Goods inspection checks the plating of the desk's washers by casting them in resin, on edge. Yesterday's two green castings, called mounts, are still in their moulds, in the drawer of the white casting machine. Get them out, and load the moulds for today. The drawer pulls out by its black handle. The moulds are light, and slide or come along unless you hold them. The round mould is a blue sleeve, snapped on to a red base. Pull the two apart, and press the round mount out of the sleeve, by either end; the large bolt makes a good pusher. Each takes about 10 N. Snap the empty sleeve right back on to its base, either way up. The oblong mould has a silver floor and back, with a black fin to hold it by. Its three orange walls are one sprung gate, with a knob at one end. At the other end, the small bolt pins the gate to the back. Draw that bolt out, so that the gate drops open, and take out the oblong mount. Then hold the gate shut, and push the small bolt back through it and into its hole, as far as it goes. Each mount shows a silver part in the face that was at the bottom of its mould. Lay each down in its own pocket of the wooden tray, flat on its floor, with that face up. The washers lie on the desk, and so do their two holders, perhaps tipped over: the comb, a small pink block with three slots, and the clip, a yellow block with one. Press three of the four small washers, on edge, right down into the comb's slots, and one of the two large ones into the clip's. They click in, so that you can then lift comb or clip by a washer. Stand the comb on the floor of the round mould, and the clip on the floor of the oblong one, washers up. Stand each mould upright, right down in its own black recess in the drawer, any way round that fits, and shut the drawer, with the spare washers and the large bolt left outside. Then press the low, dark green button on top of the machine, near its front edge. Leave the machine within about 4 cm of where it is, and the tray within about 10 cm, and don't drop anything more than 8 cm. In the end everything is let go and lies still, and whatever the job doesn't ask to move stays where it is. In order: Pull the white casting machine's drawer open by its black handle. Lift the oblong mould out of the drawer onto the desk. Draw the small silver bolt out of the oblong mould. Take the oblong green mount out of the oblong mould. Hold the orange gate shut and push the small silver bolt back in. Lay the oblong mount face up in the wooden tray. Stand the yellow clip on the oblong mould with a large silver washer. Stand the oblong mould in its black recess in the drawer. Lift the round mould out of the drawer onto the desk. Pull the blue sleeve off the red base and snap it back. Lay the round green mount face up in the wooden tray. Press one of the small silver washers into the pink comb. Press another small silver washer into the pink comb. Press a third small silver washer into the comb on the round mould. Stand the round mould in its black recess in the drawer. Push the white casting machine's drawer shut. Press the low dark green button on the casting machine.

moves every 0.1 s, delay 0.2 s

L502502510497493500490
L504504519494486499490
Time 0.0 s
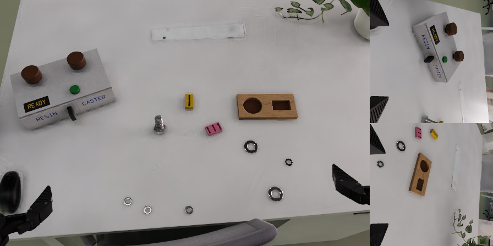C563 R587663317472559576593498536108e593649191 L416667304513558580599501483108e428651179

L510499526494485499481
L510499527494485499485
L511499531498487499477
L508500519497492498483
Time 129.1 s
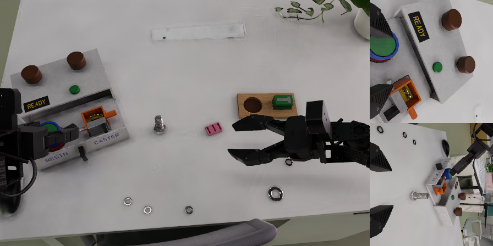C563 R525671329414547521523500597059e633603255 L420676340500579562600502498079e379597228

L489509492501495499500
L490507494501496500500
L493506496500497500500
L493504497500497500500
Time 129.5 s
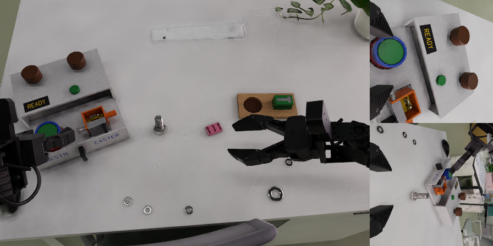C563 R525671329414547521523500597059e633603255 L416679337494577563600500509080e379597225

L493504497
L493504496501497500500
L493504497501497500500
L495504497
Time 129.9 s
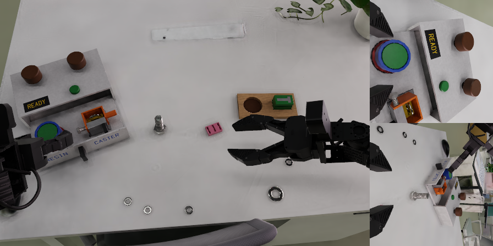C563 R525671329414547521523500597059e633603255 L414680336492577563599500513080e379597224

L496501499
L497500500
L497500500
L497500500
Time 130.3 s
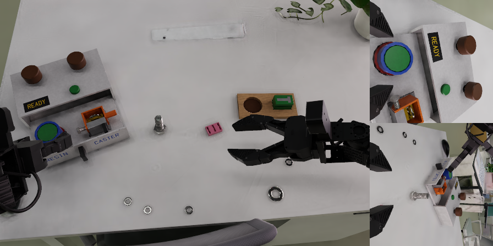C563 R525671329414547521523500597059e633603255 L413682335491577564599500514080e379597223

L498500500
L498499500
L498499500
L497500500
L497500500
L497500500
L497500500
L497500500
L498499501
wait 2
L497507507
L496513512
L497515512
L497513510
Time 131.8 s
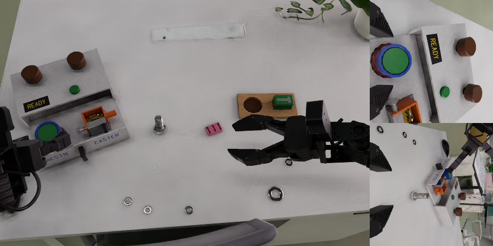C563 R525671329414547521523500597059e633603255 L412683336490577564599500515080e379598224

L498510508
L500508506
L500507505
L500506505
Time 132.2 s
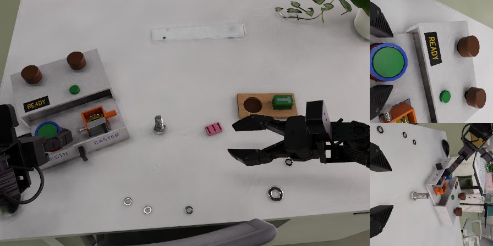C563 R525671329414547521523500597059e633603255 L411687340490577564599500515080e380600228

L500505504
L501505504
L501505503
L501504503
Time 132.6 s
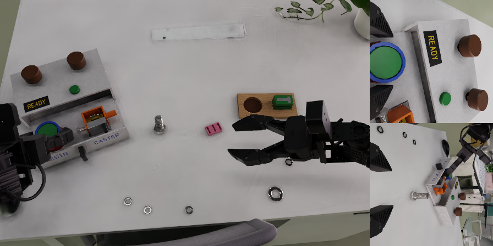C563 R525671329414547521523500597059e633603255 L411689342490577564599500515080e381601230

L501503502500500500460
L501501501500500500460
L501501500500500500460
L501501499500500500460
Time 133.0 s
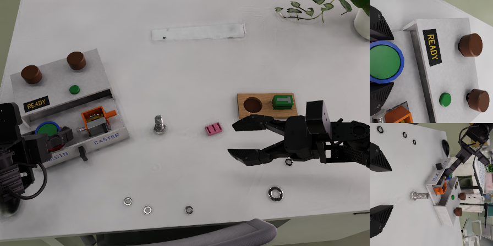C563 R525671329414547521523500597059e633603255 L411691343490577564599500515071e381602231

L501501499500500500460
L501501499500500500460
hold
hold
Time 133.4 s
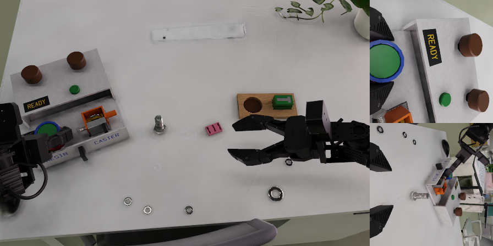C563 R525671329414547521523500597059e633603255 L411691343490576564599500515070e381602231

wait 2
L501499500
L500497500
L500495501
L499493502
L499489502
L499486501
L508476500501498500490
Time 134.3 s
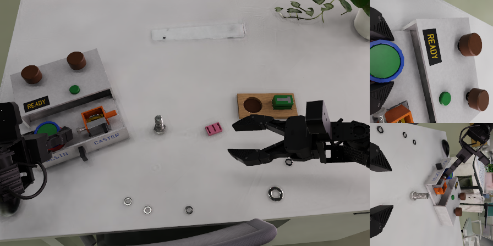C563 R525671329414547521523500597059e633603255 L411690343490577563599500515070e381602231

L515468497501495500490
L515475500
L519479501501496500490
L524479499501492500490
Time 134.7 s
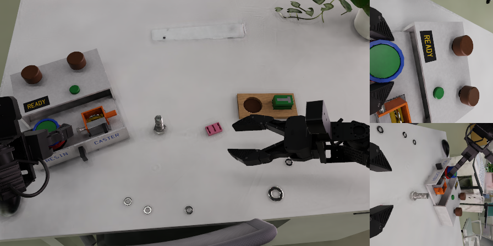C563 R525671329414547521523500597059e633603255 L414682341487577562598501519070e381600230

L535475501502494499490
L535481499501497499490
L537485499
L536488499
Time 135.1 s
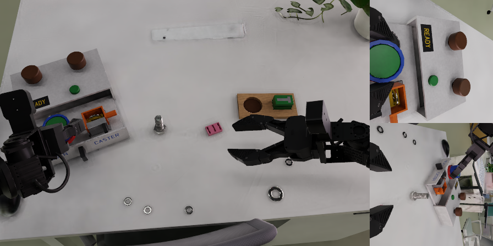C563 R525671329414547521523500597059e633603255 L423675340481577561596501528070e382601234

L537491499501503499490
L537494499501506499490
L538496498501507500490
L537497497501507500490
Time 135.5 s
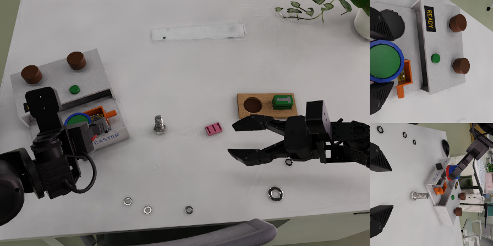C563 R525671329414547521523500597059e633603255 L438672339483577561597501526070e385603240

L539497497501507500490
L537498497500506500490
L538498497500507499490
L537498497501508500490
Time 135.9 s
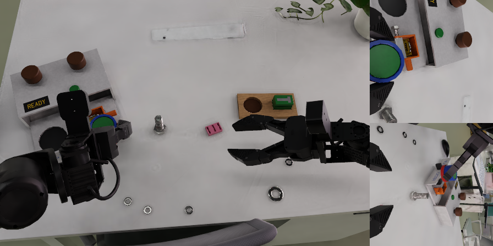C563 R525671329414547521523500597059e633603255 L453672337489577563599501517070e388605246

L535499497501508500490
L535503497500510500490
L535506498501512500490
L523505500501508500490
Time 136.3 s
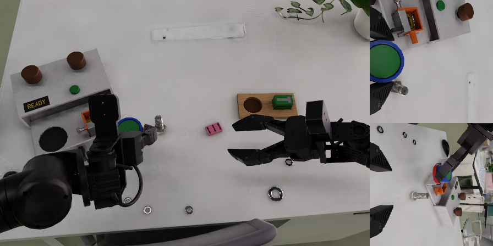C563 R525671329414547521523500597059e633603255 L468673335496577564600500505070e393608252

L519511499500510500490
L522517500500515500490
L523522499500517500490
L521522500501517500490
